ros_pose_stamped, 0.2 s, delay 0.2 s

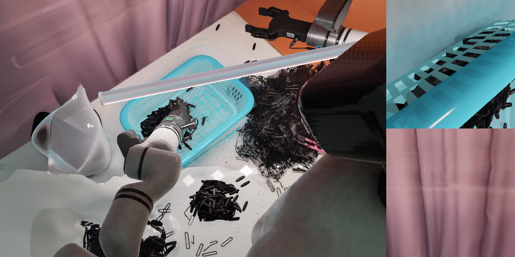R 424 -317 147, 93 26 -26, 27 -96 -2, 62. L 398 -53 36, 44 -58 -68, 75 -18 63, 13. Camera 68 206 789, 33 -28 -90, -66 -76 0
right_pose: {position: {x: 0.4238, y: -0.3166, z: 0.1467}, orientation: {x: -0.787, y: -0.102, z: -0.602, w: 0.088}}
right_gripper: {position: 0.0620}
left_pose: {position: {x: 0.3983, y: -0.0532, z: 0.0361}, orientation: {x: 0.767, y: 0.504, z: 0.025, w: 0.396}}
left_gripper: {position: 0.0134}

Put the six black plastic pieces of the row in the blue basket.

left_pose: {position: {x: 0.3616, y: -0.0538, z: 0.0894}, orientation: {x: 0.766, y: 0.511, z: 0.011, w: 0.390}}
left_gripper: {position: 0.0126}
